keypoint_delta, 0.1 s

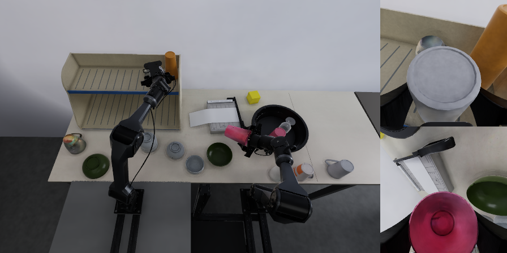R 281 833 448, -36 70 62, -32 53 -78, 74. L -155 725 733, -20 54 82, 97 -1 24, 74. Camera 1017, 2 86 52, 100 -2 0

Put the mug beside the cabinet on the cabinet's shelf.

R468504499476508474492461541 L504507502453500492534497510
